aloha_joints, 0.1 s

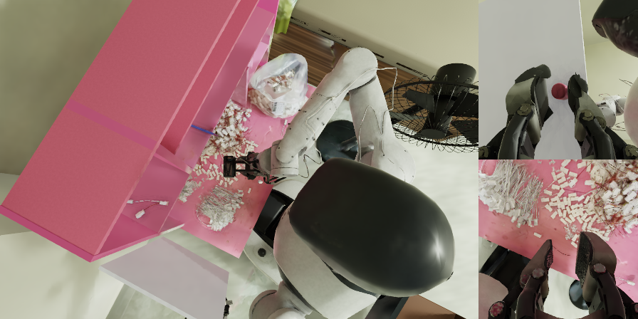R joints 17 -50 -13 -134 9 55 48, 326 -32 292, 40 30 -86, 63 -78 2, 26. L joints 150 -54 -125 -133 65 -50 85, 158 303 560, 27 -48 83, -85 -53 -3, 17. Camera 250 79 1233, 11 -13 -99, -78 -62 0
[2.616, -0.947, -2.174, -2.315, 1.143, -0.874, 1.491, 0.14, 0.301, -0.875, -0.226, -2.336, 0.165, 0.958, 0.833, 0.22]

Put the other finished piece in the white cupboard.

[2.616, -0.947, -2.174, -2.315, 1.143, -0.874, 1.491, 0.13, 0.274, -0.757, -0.290, -2.383, 0.120, 0.915, 0.793, 0.22]
